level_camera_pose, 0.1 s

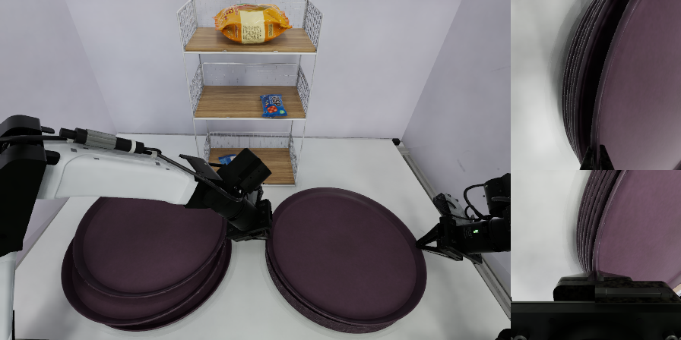R 384 513 329, -43 82 38, -86 -50 10, 4. L 33 507 349, 52 85 12, 85 -51 -8, 5. Camera 589, 1 66 75, 100 -1 0
R596628332457582538414450510004 L508627337552585512585449492005

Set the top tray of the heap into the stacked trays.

R595627332455581539415449508000 L508627339551585514586449493000
